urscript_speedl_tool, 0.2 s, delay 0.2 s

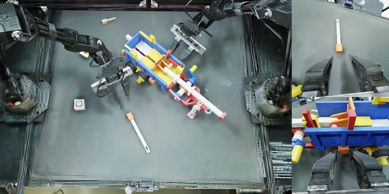R 105 923 501, -62 42 -66, -73 -1 68, 24. L -79 937 336, 41 53 -75, -88 -1 -48, 33. Camera 993, 0 93 35, 100 0 0

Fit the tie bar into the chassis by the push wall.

speedl(in_tool([0.000, 0.000, 0.000, 0.00, 0.00, 0.00]), a=5) # right
rq_move(255) # right
speedl(in_tool([-0.007, -0.002, 0.015, 0.00, 0.00, 0.00]), a=5) # left
rq_move(111) # left
